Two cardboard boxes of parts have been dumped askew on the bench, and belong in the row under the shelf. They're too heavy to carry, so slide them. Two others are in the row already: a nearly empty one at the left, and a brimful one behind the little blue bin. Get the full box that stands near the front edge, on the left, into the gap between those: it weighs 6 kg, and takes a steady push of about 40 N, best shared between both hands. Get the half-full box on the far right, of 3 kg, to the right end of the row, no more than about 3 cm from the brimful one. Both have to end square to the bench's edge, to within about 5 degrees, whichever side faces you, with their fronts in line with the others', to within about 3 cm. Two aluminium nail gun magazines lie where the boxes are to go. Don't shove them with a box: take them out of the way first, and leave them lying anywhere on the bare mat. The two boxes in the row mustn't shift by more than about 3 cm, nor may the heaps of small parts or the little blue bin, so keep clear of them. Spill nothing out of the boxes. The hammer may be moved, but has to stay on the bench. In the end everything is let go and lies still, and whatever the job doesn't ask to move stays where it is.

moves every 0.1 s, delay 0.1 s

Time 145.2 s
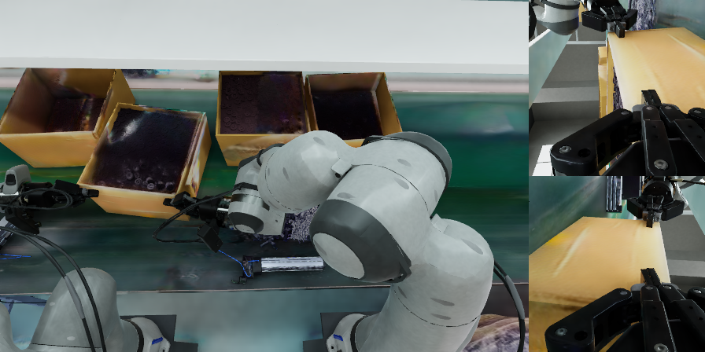C560 R436696341404518522483402505000e542580290 L387694348599511513489599498001e357599267

R510492540502506500500e506502508 L501495522501497499500
R509495533501504500500 L501495524501496499500
R507496533501506500500e504503508 L501496524500496499500e500503507
R509496533502506500500 L502497523500497499500
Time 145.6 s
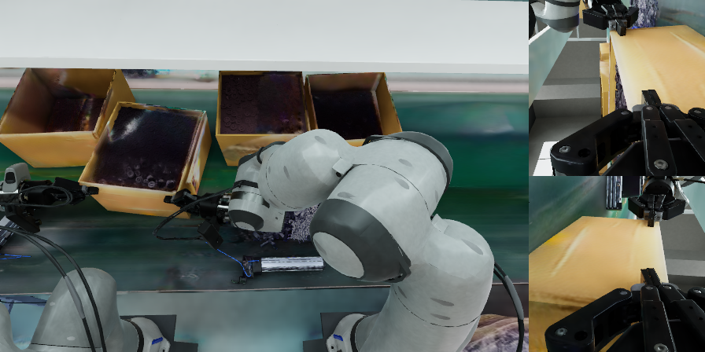C560 R436695343404518523483402505000e542580290 L387694349599511513490599498001e357599267

R510495539502506500500e506503510 L501496526500496499500e500504508
R510495536501505500500e507503510 L504498525
R500500500500500500500 L500500500500500500500
R500500500500500500500 L500500500500500500500
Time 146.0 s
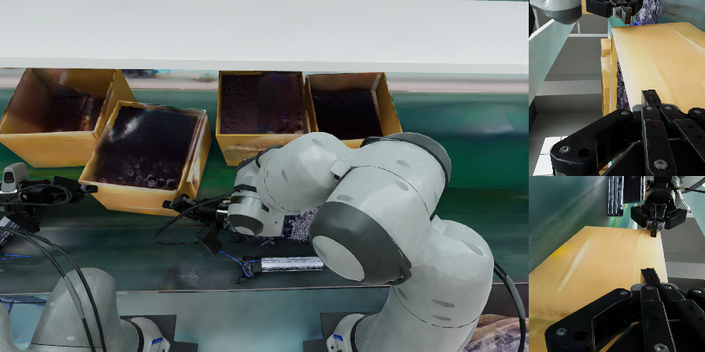C560 R435695340404517523483402505000e542580290 L387693350599511513490599498000e357599266

R501502498 L497501496500497499500
R498505486 L495499499
hold
R502499504
